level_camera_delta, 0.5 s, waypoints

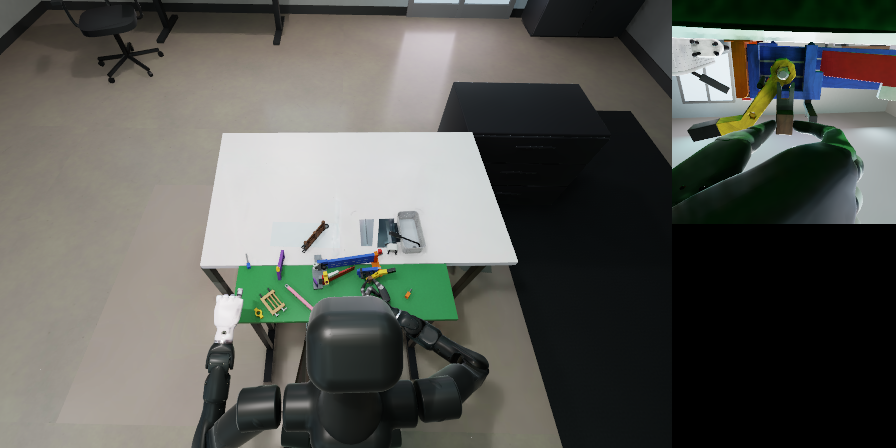R 139 1179 535, -12 -3 99, -99 3 -12, 15, tips 2 94 165, 2 130 184, -10 96 122, -27 101 119, -48 106 117. L -322 1079 433, -6 63 77, 18 -75 63, 29, tips -5 101 164, -3 149 172, 7 110 114, 24 113 115, 42 111 114. Camera 1249, 1 83 56, 100 -1 0

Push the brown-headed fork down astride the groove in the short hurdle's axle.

R502501503501502501485t500500500 L500500500500500500506t500500500i500499500
